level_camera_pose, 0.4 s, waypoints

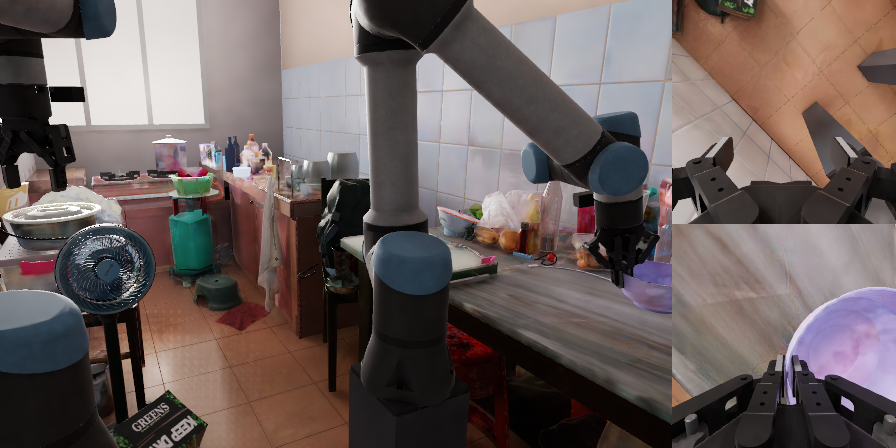R 537 308 805, 20 98 -1, 98 -20 -5, 6. L -483 122 726, -1 100 1, 97 1 -26, 85. Camera 430, 0 25 97, 100 0 0
R634577451520598499598480495006 L379530431499600501597501474085

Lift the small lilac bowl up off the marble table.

R634569452520598499598480495000
